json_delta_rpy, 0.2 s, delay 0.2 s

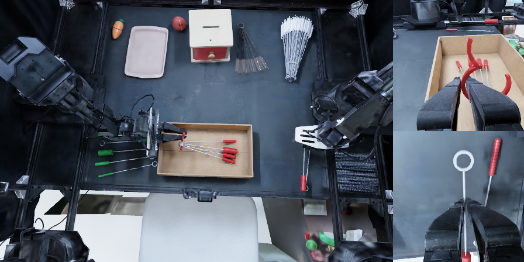R -149 -323 58, 2 -1 -100, -10 -100 1, 1. L -139 75 95, 0 -100 -10, -100 0 1, 5. Camera -312 20 831, 25 2 -97, 4 -100 -1

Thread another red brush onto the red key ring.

{"right": {"position": {"x": -6.6, "y": 53.0, "z": 12.3}, "rotation": {"roll": 2.5, "pitch": -0.9, "yaw": 13.5}, "grip": 0.00}, "left": {"grip": 0.00}}
